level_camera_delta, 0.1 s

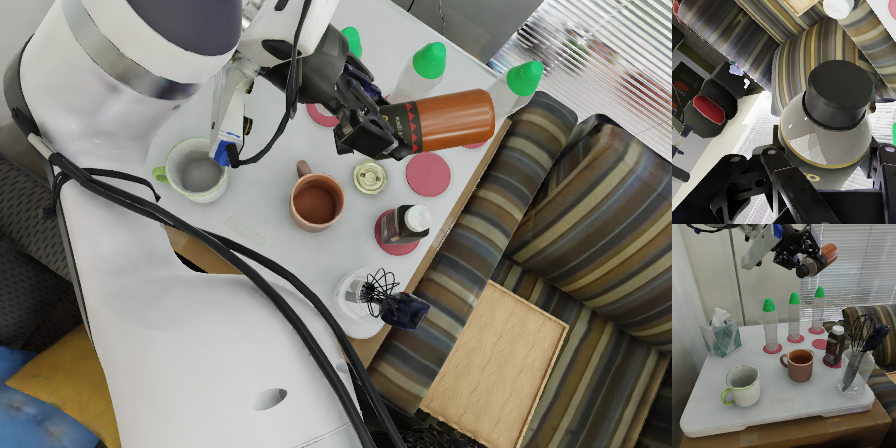R 134 478 186, 76 58 -28, -6 49 87, 51. Camera 852, 14 97 17, 99 -14 0

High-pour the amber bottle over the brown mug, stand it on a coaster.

R501500501500500501461
